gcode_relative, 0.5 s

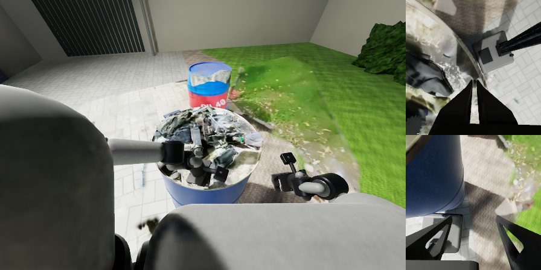R 347 -296 -17, 52 -8 -85, 8 -99 15, 89. L 309 46 25, -13 -33 -94, -92 38 0, 8. Base. Camera 66 60 556, 70 0 -72, -1 -100 0

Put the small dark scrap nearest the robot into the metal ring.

T2 G91 G1 X27.3 Y38.7 Z16.2 A0.4 B0.0 C4.6 S3.6
